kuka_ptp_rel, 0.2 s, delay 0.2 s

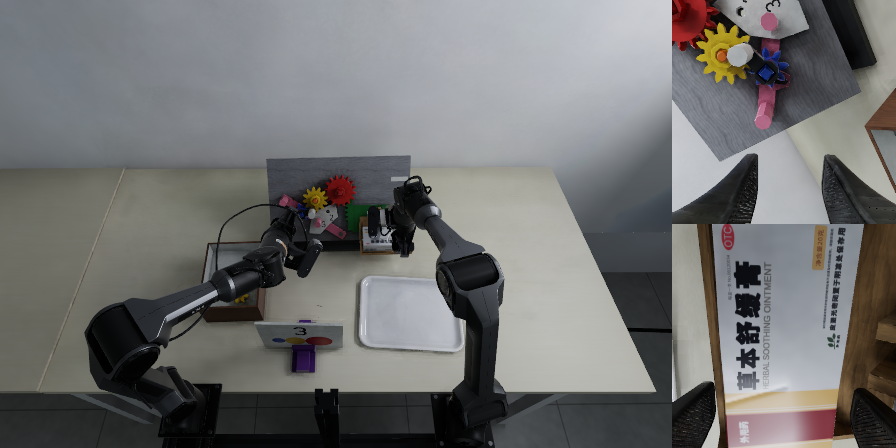R joints 26 121 -93 -3 59 -72, 432 -176 94, 18 0 -98, 98 3 18, 81. L joints -49 88 -60 55 45 37, 350 117 224, 76 4 -65, -59 46 -66, 39. Camera -168 -41 1030, 56 3 -83, 4 -100 -1

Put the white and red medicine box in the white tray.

R: PTP_REL {A1 0.04, A2 -0.10, A3 0.23, A4 -0.01, A5 -0.10, A6 0.04}
R: GRIP(82.0)
L: GRIP(39.2)
